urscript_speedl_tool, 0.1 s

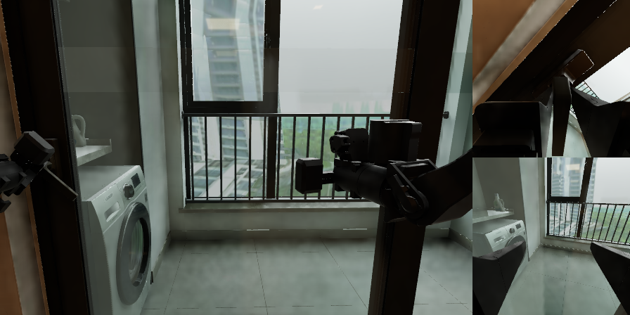R 180 134 565, -28 3 96, 96 0 28, 86. L -454 148 611, 0 5 100, 69 -73 4, 17. Camera 365, 0 20 98, 100 0 0

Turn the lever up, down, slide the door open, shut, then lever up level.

speedl(in_tool([0.000, 0.000, 0.000, 0.00, 0.00, 0.00]), a=5) # right
rq_move(0) # right
speedl(in_tool([-0.005, 0.009, 0.002, 0.04, -0.02, -1.84]), a=5) # left
rq_move(249) # left
